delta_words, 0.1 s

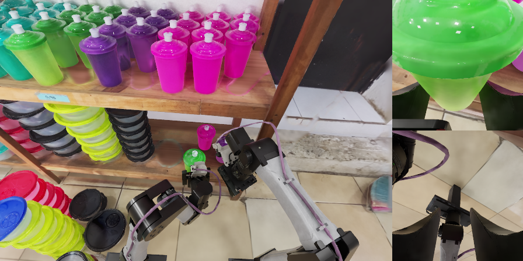R 162 627 267, -13 98 13, 86 5 52, 45. L 10 767 425, -16 9 98, 99 2 16, 68. Camera 849, 2 75 66, 100 -3 0

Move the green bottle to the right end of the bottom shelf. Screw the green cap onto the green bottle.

R up 4 near 2 tipaway 1 ccw 3 tipleft 1 open 1 L right 5 down 10 away 70 tipaway 2 ccw 4 close 41
